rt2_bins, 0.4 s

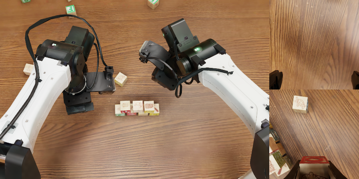R 344 -47 120, 21 36 -91, 87 -50 0, 29. L 281 171 126, 0 1 -100, -99 -17 0, 78. Camera 28 30 890, 33 -1 -94, -3 -100 0

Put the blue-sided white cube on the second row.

0 92 140 129 129 130 185 208 127 143 131 128 127 131 52
